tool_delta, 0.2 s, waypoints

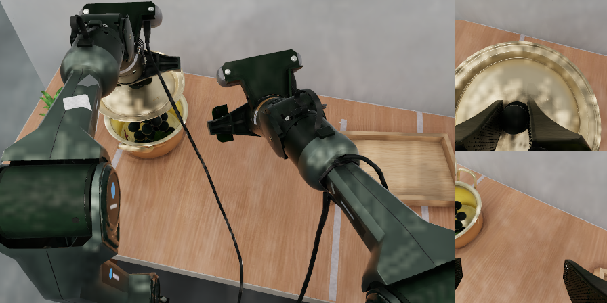R 40 559 452, -18 73 65, 96 0 27, 92. L -161 550 529, -3 85 53, 100 0 6, 22. Camera 736, 0 83 56, 100 0 0

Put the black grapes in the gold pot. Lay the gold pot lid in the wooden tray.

R460554463487506514502 L480575494489498517478
